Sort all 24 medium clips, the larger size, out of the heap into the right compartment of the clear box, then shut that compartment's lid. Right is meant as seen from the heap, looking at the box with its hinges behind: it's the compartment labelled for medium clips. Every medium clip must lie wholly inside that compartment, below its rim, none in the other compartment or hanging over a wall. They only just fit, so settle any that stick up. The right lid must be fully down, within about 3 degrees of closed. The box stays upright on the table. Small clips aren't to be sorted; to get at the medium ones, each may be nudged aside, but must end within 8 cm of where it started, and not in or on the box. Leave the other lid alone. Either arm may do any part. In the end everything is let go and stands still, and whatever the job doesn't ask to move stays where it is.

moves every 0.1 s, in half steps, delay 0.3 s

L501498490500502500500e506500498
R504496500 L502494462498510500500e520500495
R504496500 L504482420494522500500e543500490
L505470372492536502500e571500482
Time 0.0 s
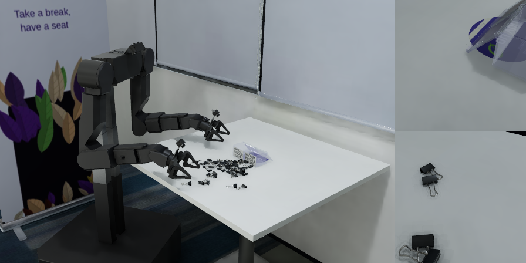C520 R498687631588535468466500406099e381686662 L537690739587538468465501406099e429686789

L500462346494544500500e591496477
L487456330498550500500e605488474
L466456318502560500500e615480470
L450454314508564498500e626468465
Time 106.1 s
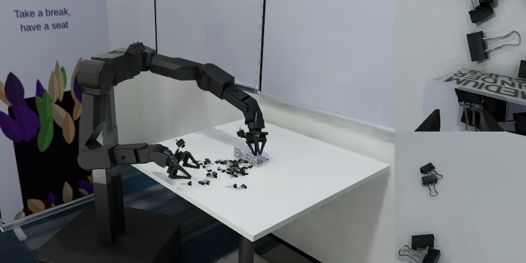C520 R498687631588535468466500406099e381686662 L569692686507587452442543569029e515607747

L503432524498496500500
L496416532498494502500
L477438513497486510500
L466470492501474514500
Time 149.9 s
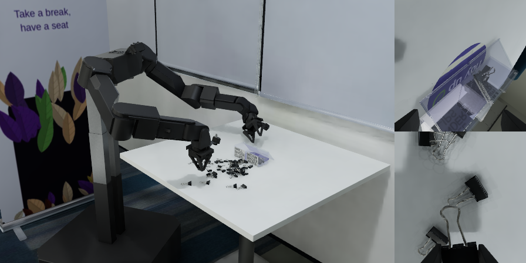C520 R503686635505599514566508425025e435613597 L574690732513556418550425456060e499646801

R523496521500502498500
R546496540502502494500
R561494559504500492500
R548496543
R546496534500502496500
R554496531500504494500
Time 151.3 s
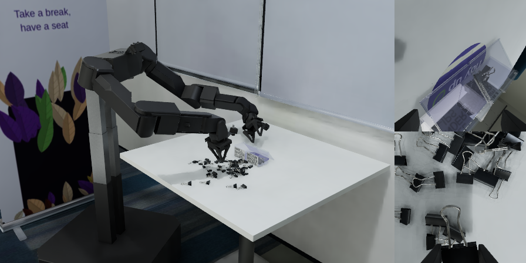C520 R527684657515597518563505423025e454615611 L574690732513556418550425456060e499646801

R562498543500504494500
R546496540500502494500
R546496534500502494500
R554496529498504494500
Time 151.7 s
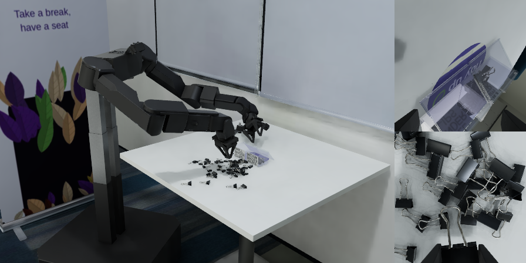C520 R535684664517597519563505422025e460616618 L574690732513556418550425456060e499646801

R564494539498506494500
R546492542
R544496534500502494500
R549500525500506494500
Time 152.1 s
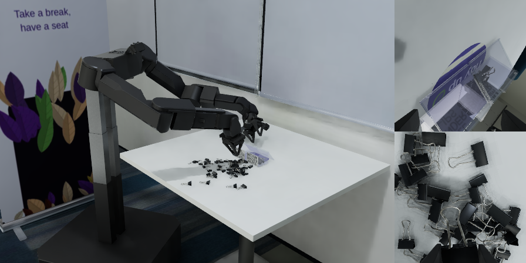C520 R545683673521596520561503421025e467616628 L574690732513556418550425456060e499646801

R551498525500506496500
R546492538
R529494518498502496500
R526502505498504496500
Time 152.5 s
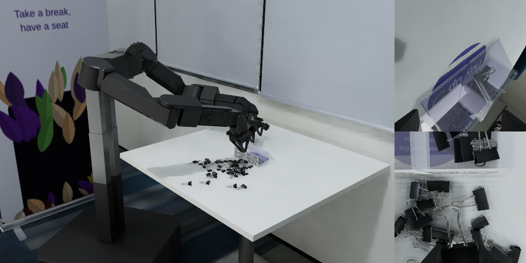C520 R553683681525595521560502420025e473615637 L574690732513556418550425456060e499646801

R522510503
R522512507
R517508519498502498500
R517508511
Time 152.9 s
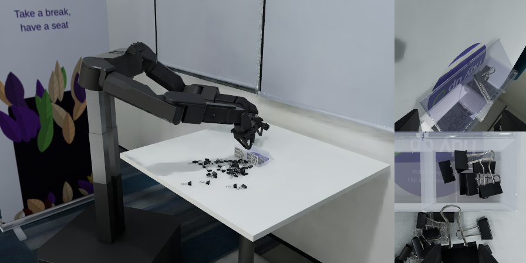C520 R558683684527594522560502420025e476615644 L574690732513556418550425456060e499646801

R514510503
R514510503
R512508507
R510506505
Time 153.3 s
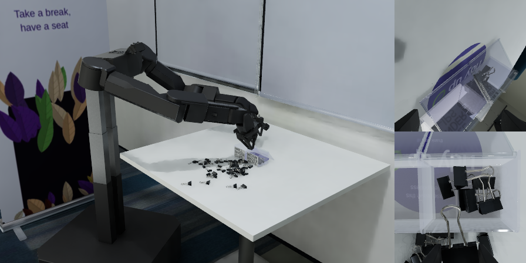C520 R561684687528593523559502420025e479615650 L574690732513556418550425456060e499646801

R506504500
R504504496
R504502496
R502502498
